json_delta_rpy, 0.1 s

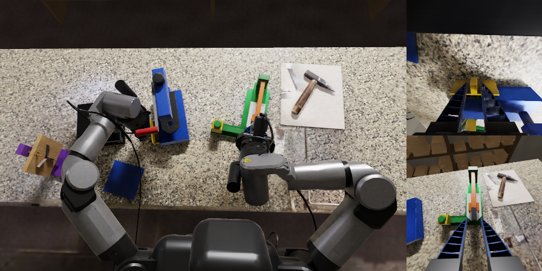R 433 -136 183, 71 -13 -69, -19 -98 -1, 32. L 469 272 39, -2 -12 -99, 98 20 -4, 29. Camera 147 1 1083, 28 5 -96, 2 -100 -4

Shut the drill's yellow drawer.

{"right": {"grip": 0.32}, "left": {"position": {"x": 0.7, "y": -3.5, "z": -0.1}, "grip": 0.29}}
